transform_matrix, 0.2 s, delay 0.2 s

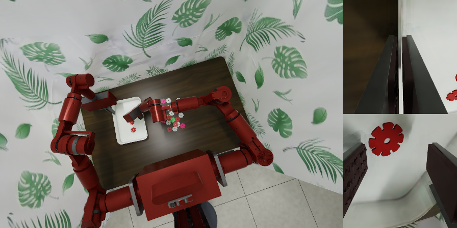R 394 163 39, 13 57 -82, -44 77 46, 43. L 433 260 36, -35 -13 -93, -8 -98 16, 2. Camera 201 -28 926, 13 -5 -99, -30 -95 1
right matrix: -0.887 -0.444 0.126 0.394 -0.304 0.767 0.565 0.163 -0.347 0.463 -0.815 0.039; gripper: 0.043
left matrix: 0.933 -0.080 -0.352 0.433 -0.132 -0.983 -0.127 0.260 -0.336 0.165 -0.927 0.036; gripper: 0.002

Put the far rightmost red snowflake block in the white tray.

right matrix: -0.886 -0.446 0.124 0.393 -0.305 0.765 0.567 0.125 -0.348 0.465 -0.814 0.095
left matrix: 0.932 -0.081 -0.354 0.433 -0.133 -0.983 -0.126 0.260 -0.337 0.164 -0.927 0.036; gripper: 0.000
